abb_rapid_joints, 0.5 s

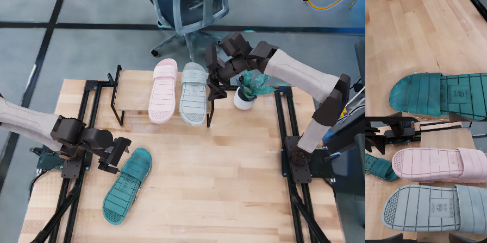R joints -38 100 97 -51 -29 -23, 191 -81 249, -9 70 -71, 99 0 -13, 73. L joints -10 48 32 -34 3 8, -48 246 125, -18 -62 -76, -94 34 -5, 74. Camera -314 23 1041, 43 0 -90, 2 -100 1
T_ROB_R: MoveAbsJ [-38.1,100.3,97.4,-50.7,-29.1,-23.0], vmax, fine, tool0;
T_ROB_R: g_MoveTo 73.1;
T_ROB_L: MoveAbsJ [-9.8,47.9,32.0,-34.0,2.9,8.1], vmax, fine, tool0;
T_ROB_L: g_MoveTo 73.9;

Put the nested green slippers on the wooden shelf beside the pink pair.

T_ROB_R: MoveAbsJ [-28.6,86.8,84.1,-45.2,-22.4,-15.8], vmax, fine, tool0;
T_ROB_R: g_MoveTo 74.0;
T_ROB_L: MoveAbsJ [-9.9,47.6,30.5,-32.2,3.0,8.4], vmax, fine, tool0;
T_ROB_L: g_MoveTo 73.8;
